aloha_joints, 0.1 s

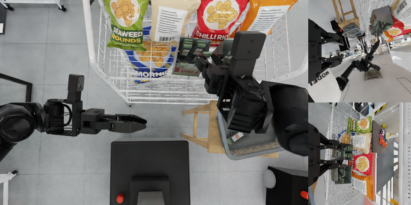R joints -54 -60 68 -127 -109 18 -70, 496 -177 189, 70 0 -71, 0 -100 0, 28. L joints -23 53 -44 -100 97 51 -44, 293 23 194, -9 -100 1, -28 4 96, 43. Camera 300 6 697, 11 -3 -99, -2 -100 3
[-0.401, 0.933, -0.770, -1.737, 1.699, 0.889, -0.762, 0.45, -0.939, -1.049, 1.188, -2.222, -1.900, 0.320, -1.219, 0.30]

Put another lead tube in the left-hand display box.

[-0.401, 0.931, -0.770, -1.735, 1.698, 0.891, -0.762, 0.46, -0.942, -1.031, 1.186, -2.196, -1.903, 0.319, -1.224, 0.19]
